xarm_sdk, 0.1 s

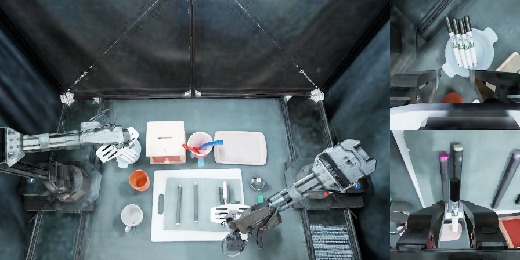R -90 -120 86, 34 8 -94, 1 100 8, 13. L 100 273 150, 19 26 -95, 69 -72 -6, 42. Camera -239 -4 1061, 42 -1 -91, -1 -100 0
right.set_servo_cartesian([-90.3, -119.6, 86.1, 174.9, 19.8, 177.6])
right.set_gripper_position(172)
left.set_servo_cartesian([100.3, 272.7, 149.8, -176.4, -18.6, 42.5])
left.set_gripper_position(568)

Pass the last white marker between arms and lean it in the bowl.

right.set_servo_cartesian([-77.9, -78.2, 101.2, 172.1, 22.3, 178.7])
right.set_gripper_position(0)
left.set_servo_cartesian([92.4, 252.4, 162.1, -177.4, -15.2, 38.9])
left.set_gripper_position(579)
